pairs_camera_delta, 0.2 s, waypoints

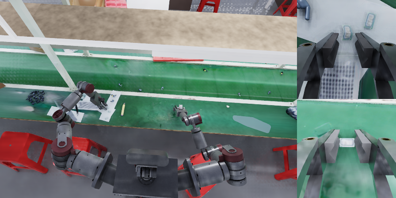R 254 69 1524, -1 -24 97, 100 2 1, 23. L -371 69 1513, 29 47 83, 1 87 -49, 26. Camera 1375, 1 -49 -87

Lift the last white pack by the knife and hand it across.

R: position x=-20 y=+10 z=-12 rotation rx=+0.0 ry=+1.5 rz=+2.6 grip=-6 | L: position x=+0 y=+0 z=+0 grip=+1
